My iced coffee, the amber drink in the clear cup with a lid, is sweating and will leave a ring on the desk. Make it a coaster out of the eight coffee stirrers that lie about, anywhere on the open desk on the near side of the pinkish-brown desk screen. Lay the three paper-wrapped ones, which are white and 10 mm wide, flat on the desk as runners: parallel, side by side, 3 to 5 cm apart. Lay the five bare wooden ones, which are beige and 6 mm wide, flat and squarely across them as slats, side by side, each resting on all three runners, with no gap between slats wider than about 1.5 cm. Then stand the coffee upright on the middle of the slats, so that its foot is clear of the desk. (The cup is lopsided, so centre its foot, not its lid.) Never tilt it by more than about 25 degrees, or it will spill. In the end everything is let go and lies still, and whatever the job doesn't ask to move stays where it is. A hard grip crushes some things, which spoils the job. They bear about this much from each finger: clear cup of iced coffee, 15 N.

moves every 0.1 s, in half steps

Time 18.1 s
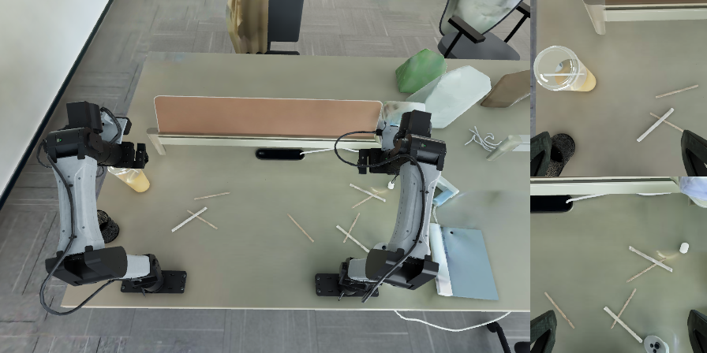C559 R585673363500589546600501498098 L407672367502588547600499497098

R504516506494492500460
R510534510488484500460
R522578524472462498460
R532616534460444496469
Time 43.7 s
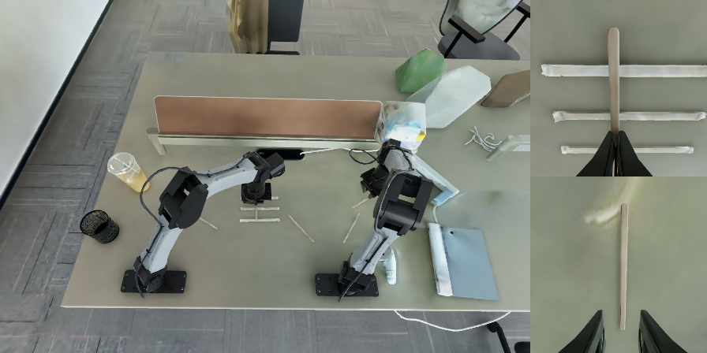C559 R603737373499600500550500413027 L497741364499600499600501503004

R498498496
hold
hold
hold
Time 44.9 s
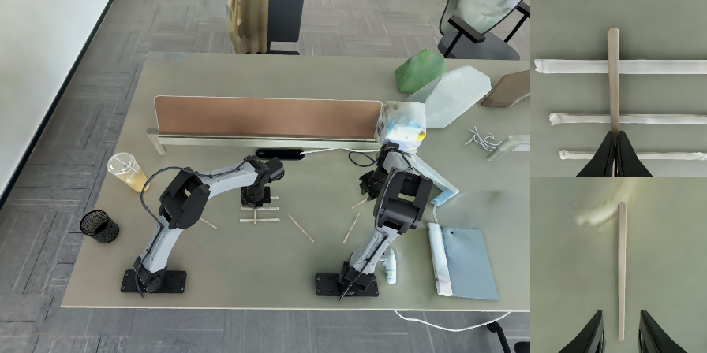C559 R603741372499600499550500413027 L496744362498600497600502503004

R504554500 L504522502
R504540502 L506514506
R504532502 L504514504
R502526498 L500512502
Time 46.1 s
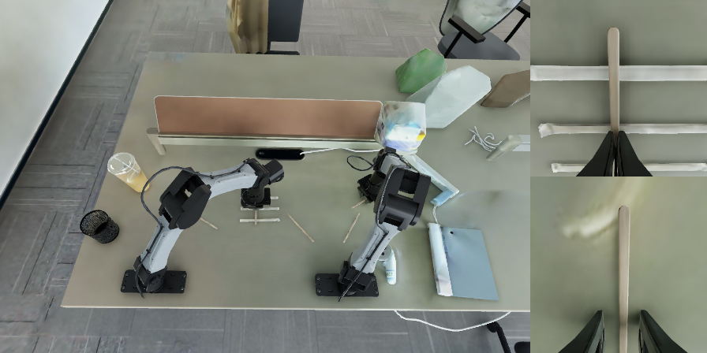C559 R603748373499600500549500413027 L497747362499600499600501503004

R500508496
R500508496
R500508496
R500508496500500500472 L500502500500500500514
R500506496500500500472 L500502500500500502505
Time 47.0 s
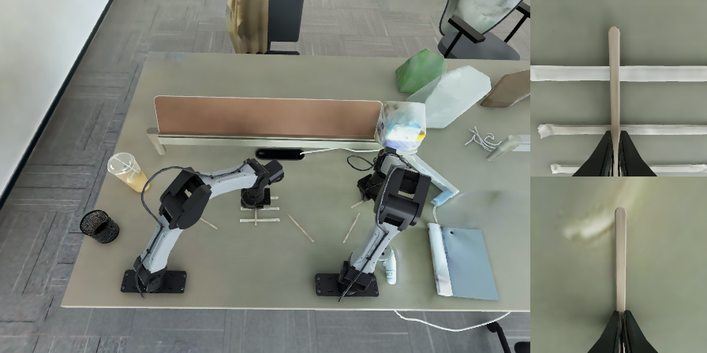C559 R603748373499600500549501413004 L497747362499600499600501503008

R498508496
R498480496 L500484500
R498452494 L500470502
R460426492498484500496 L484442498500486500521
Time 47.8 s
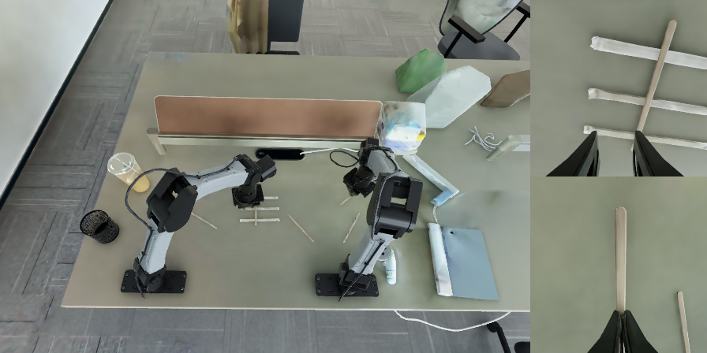C559 R588736372499600500564501423004 L490739360498600498598503520028

R336470471498448500496 L376462481502428498500
R340480471498452500496 L380482481504428496500
R342482475502454500496 L388490485506428496500
R342484479504456500496 L392494489508430494500
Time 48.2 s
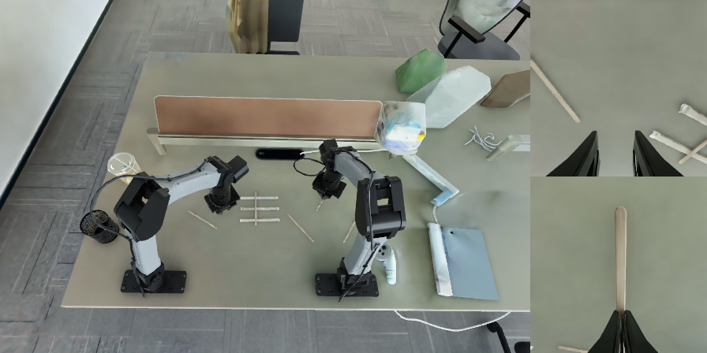C559 R560736369500600497584499446004 L468736355496600495585507553028

R340486481504456500496 L396496493510430492500
R340494485504456500496 L408500493510438494500
R340500493504456500496 L420500493510444494500
R340508495504456500496 L446498500510460494500
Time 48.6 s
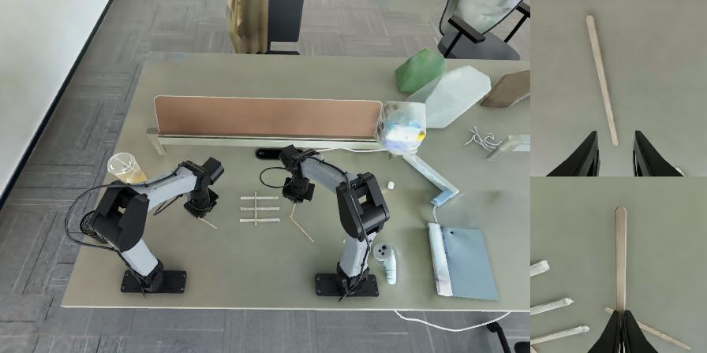C559 R531737364501600497597499474004 L450738352497600495561506579028

R340508495504456502496 L462496502510470494500
R356506497504460502496 L482494506508482494500
R372504497504464502496 L492492504508490496500
R412498495502474500496 L498490504506496496500
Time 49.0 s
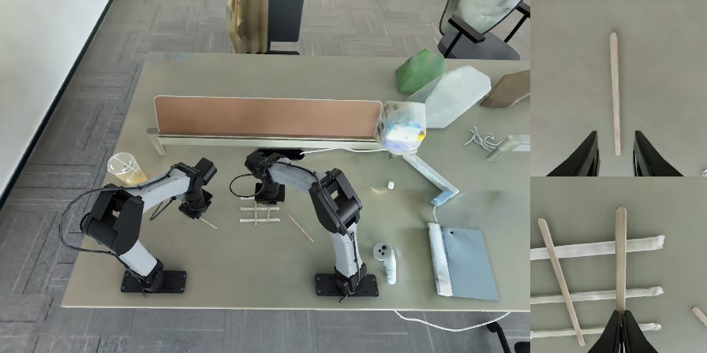C559 R508741364500600499600500495004 L447739352498600496553504585028

R440494496502480500496 L496490502506498496500
R472490496500488498496 L496490502506498496500
R486488498500492498496 L496490502506498496500
R492488498500492498496 L498492502
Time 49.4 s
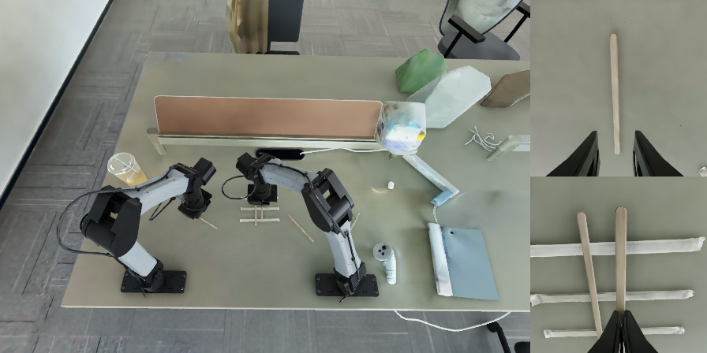C559 R503742363500600499600500498004 L447738352499600498553503585028

R492488496500492500496 L498496502
R492486498502494500496
R492486498502494500496
R492488498502494500496
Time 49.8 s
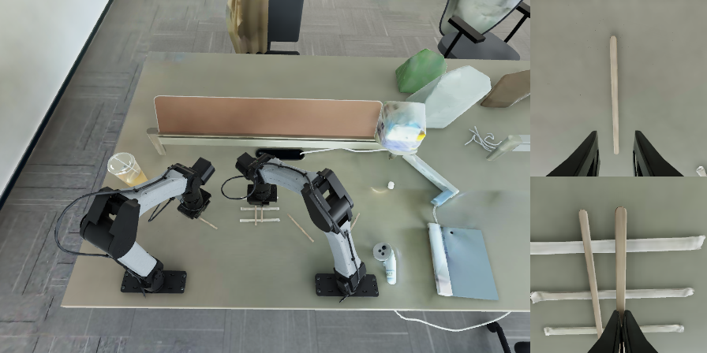C559 R503741363501600498600499499004 L447737352500600499552501585028

R494490498
R498494500
R502496502
R502496502
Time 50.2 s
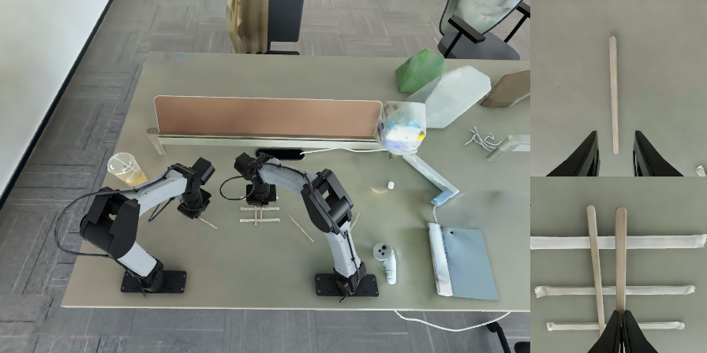C559 R502740363501600499600499502004 L447737352500600499552501585028

hold
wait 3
R496506500 L502516496
R492516498 L504534494
R490526498 L506548494
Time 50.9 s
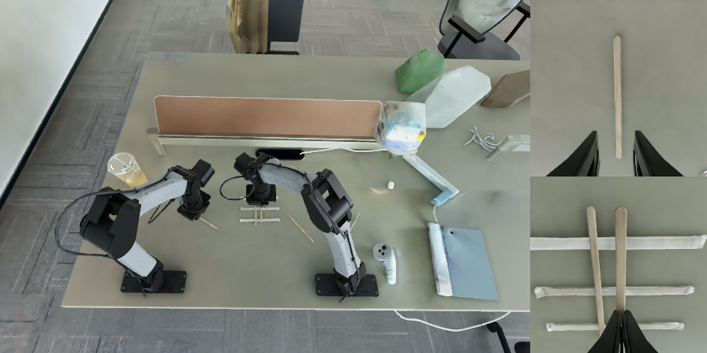C559 R502740363501600499600499502004 L446740351500600499552501585028

R490536496 L510554498
R494540496 L510552504
R500544494 L510548504
R502538494 L510538504
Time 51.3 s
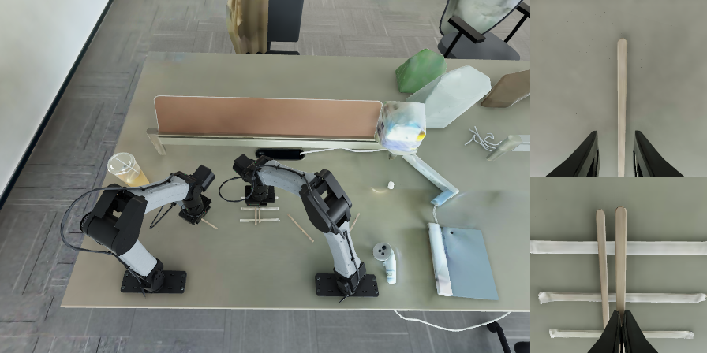C559 R501742363500600500600500502004 L446746351500600499551501586028

R502534494 L510530504
R502528494 L508522500
R502526494 L506516498
R504526492 L506514496
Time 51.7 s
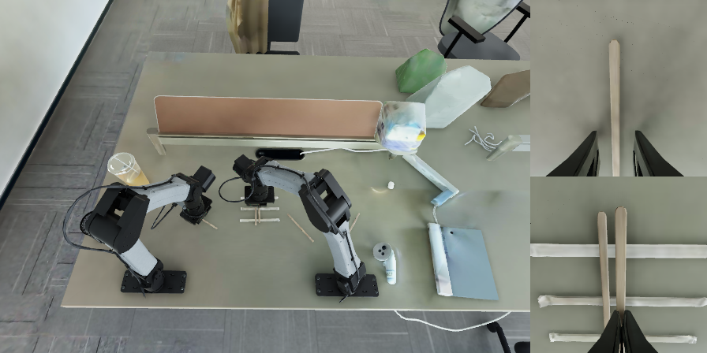C559 R500743363499600501600501502004 L447748352501600501551499586028

R504526492 L506512494
R504522492 L504512494
R502514494 L504510494
R500504498 L502506498
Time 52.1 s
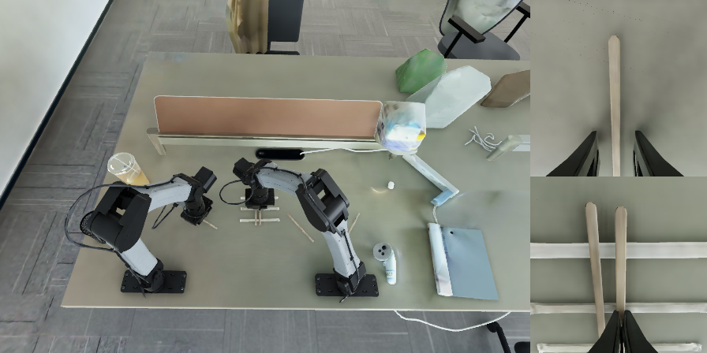C559 R501746362501600499600499502004 L447749351500600500552500586028

L502506498
L502506498
L502506498
L502506498
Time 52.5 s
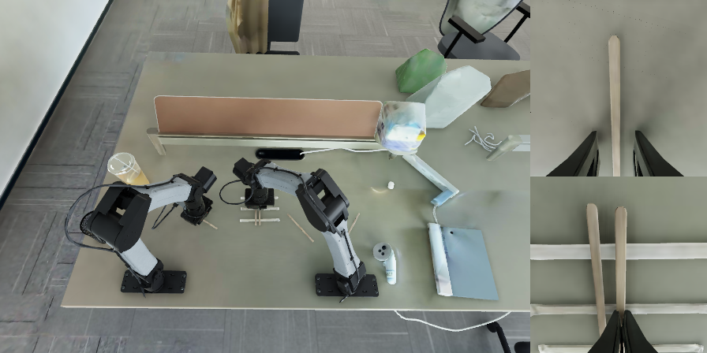C559 R501747362501600499600499501004 L447749351500600500552500586028

R500498500500500500514 L502506498498500502472
R500498500500500500505 L502506498498500502472
L502506498498500500489
L500506498
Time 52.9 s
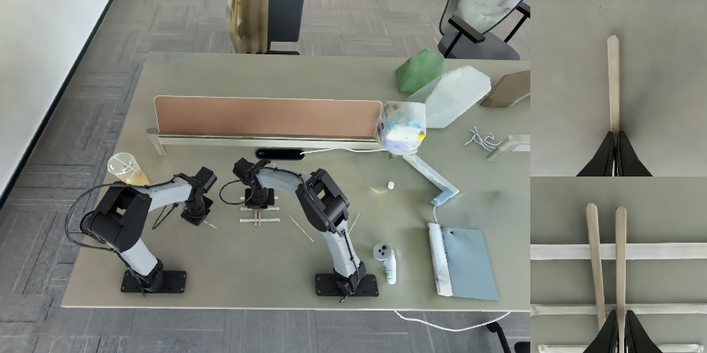C559 R501747362501600499600499501008 L447749351500600500552500586004

L500506498
L500506498
L500506498
R500480500 L500484498
R502462500 L500462498
R538434492500510500520 L516432502498516500497
R570408488502518502520 L534406510500532500497
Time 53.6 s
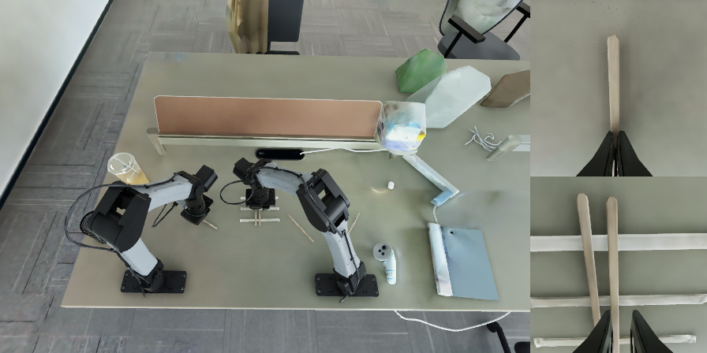C559 R503744361502600498600498500022 L448745352499600498554502584004

R614408481504528504511 L568408518502550498497
R648424477504534504500 L586426519500562500497
R664456471502536502500 L594456515496568504497
R662476469500534500500 L596480515492570506497
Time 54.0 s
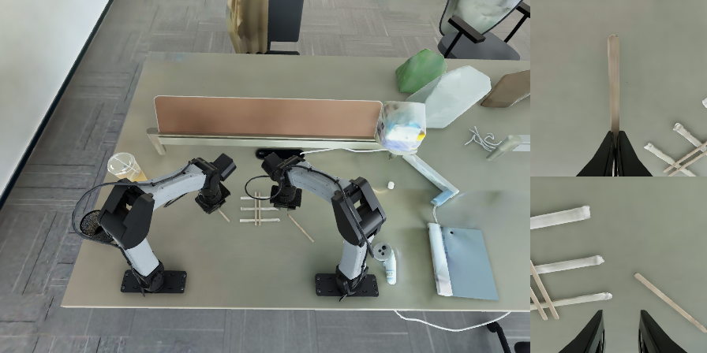C559 R526734356501600498598498482027 L464735357501600501576498565004

R654488471502532502500 L596492515494570506497
R650490477504528504500 L600492521496570504497
R648494477506526504500 L602494523498570502497
R648498479508524504500 L604498525498570502497
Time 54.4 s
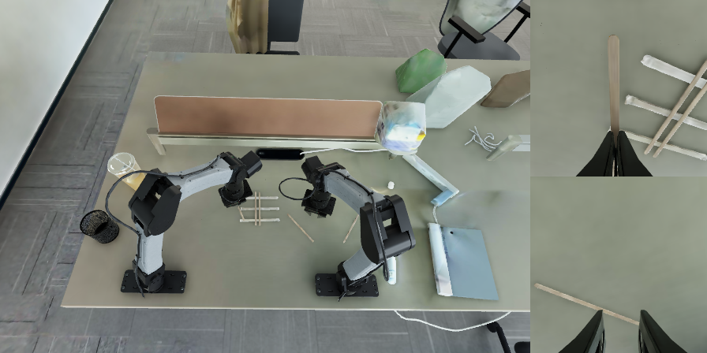C559 R550734351501600496593497464027 L480735361500600500592500540004

R646504479508522504500 L586510521498564502497
R646508479508520502500 L570520514498560504497
R630508483508514502500 L534524506498546504497
R614508485508508502500 L514520502498534504497
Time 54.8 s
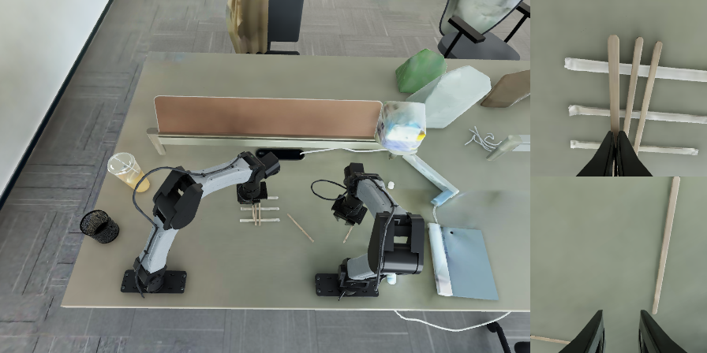C559 R574736345500600496584498445027 L494740364500600499599501512004

R580504495508500500500 L502508502500522502497
R554500500508496500500 L502500506500514500497
R526498504508492500500 L502498506500510500497
R512498506506492500500 L502498506500506500497
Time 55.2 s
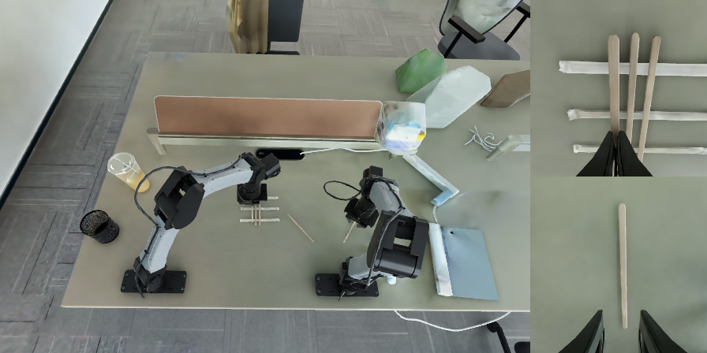C559 R585737344499600497582499442027 L493741363498600498600502505004

R506496504506494500500 L502496506
R506496504504496500500 L502494506
R504496504 L502494506
R504496504 L500496504
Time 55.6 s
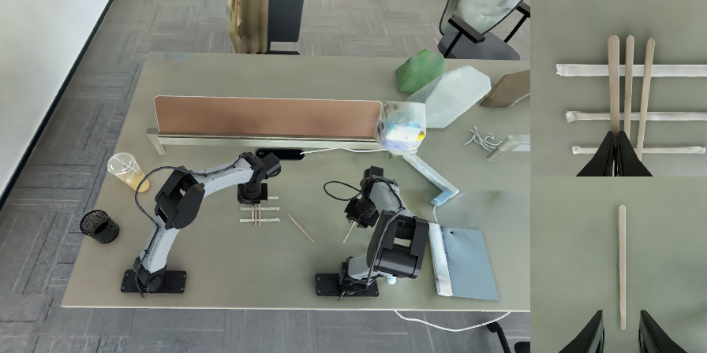C559 R585737344499600497582499443027 L494741364499600498600501503004

R504496504
R502496504
R502496504
R500496502
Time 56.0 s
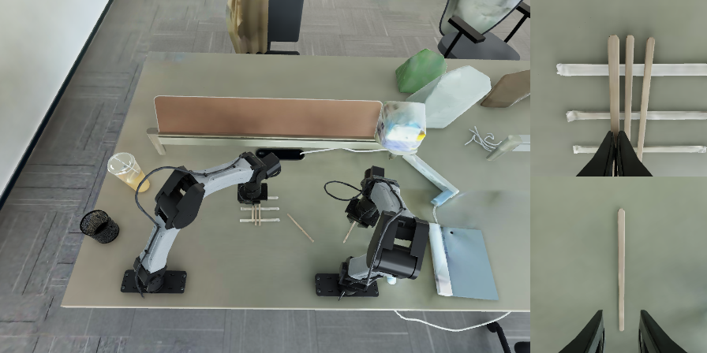C559 R586737344500600498583499444027 L494741364499600498600502502004

hold
hold
hold
hold
R500518500 L498510498
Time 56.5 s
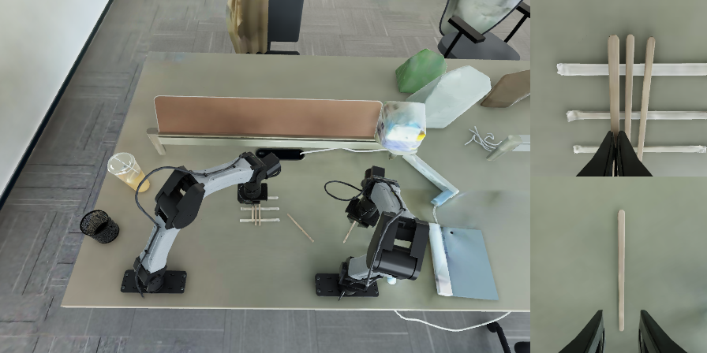C559 R586737344500600499583500444027 L494741364498600498600502502004

R500534498 L496520496
R500550496 L496530494
R500558498 L494538492
R502554502 L496534494
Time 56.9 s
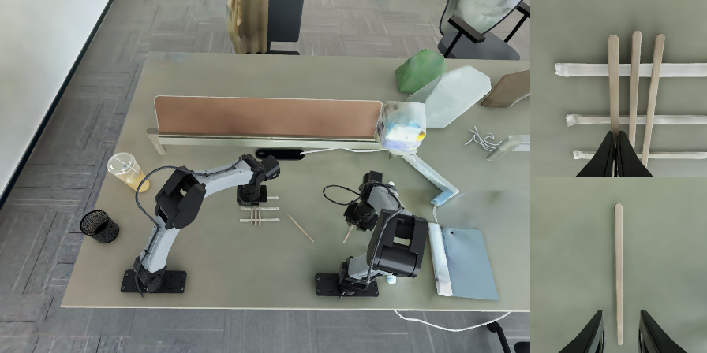C559 R586743343500600499583500444027 L493744363498600498600502502004

R502546506 L498530498
R502534508 L500522500
R502526506 L500518500
R500520504 L500516500
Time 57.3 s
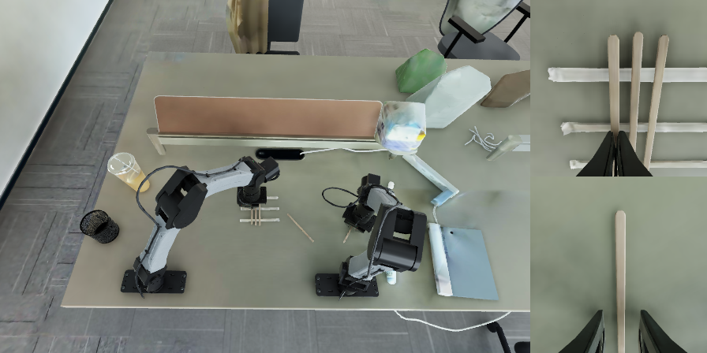C559 R586747344500600500583500444027 L493746363499600498600501502004

R500516500 L498514498
R498512496 L496512496
R498512494 L496512496
R498512492 L496512496
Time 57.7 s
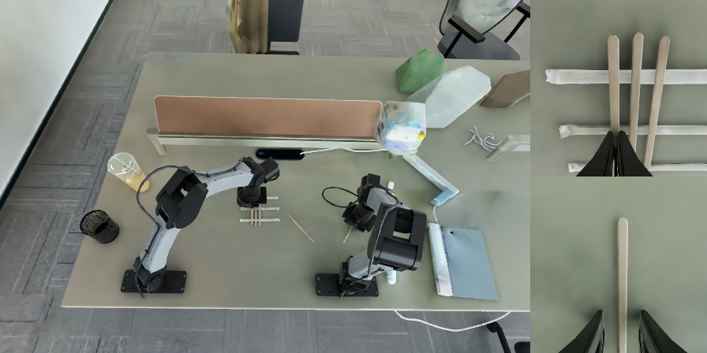C559 R586748345500600501583500444027 L493747363499600498600501502004

R498512492 L496508498
R498510492 L500504500
R498508494
R498508494
